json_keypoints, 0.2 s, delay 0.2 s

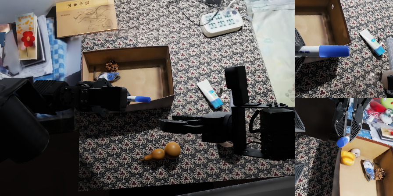R 281 4 257, 26 71 -66, 29 -71 -64, 48. L 364 122 216, 20 -52 -83, -95 11 -30, 15. Camera 156 72 842, 31 -2 -95, -7 -100 0
{"right": {"points": [249.3, -81.4, 336.3, 270.7, 27.4, 279.2, 290.4, -20.4, 235.6]}, "left": {"points": [339.9, 184.3, 315.1, 347.7, 123.7, 210.4, 380.9, 119.7, 221.1]}}

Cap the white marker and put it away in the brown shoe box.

{"right": {"points": [236.2, -109.4, 349.8, 257.1, -0.1, 293.2, 277.5, -48.7, 248.8]}, "left": {"points": [402.1, 144.5, 333.2, 409.4, 104.2, 219.9, 428.6, 100.6, 224.2]}}
